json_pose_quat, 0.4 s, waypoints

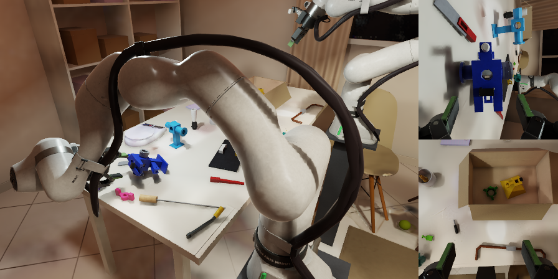R 348 -537 406, 50 -2 -87, -2 -100 1, 86. L 618 430 89, -10 -93 -36, -15 -34 93, 76. Camera -104 936 642, 49 -73 -48, -83 -55 -1
{"right": {"position": [0.348, -0.537, 0.406], "rotation": [0.007, 0.966, -0.008, 0.258], "gripper": 0.086}, "left": {"position": [0.618, 0.430, 0.089], "rotation": [0.566, 0.820, -0.092, 0.003], "gripper": 0.076}}

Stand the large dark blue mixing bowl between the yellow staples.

{"left": {"position": [0.608, 0.380, 0.069], "rotation": [0.560, 0.824, -0.086, 0.000]}}
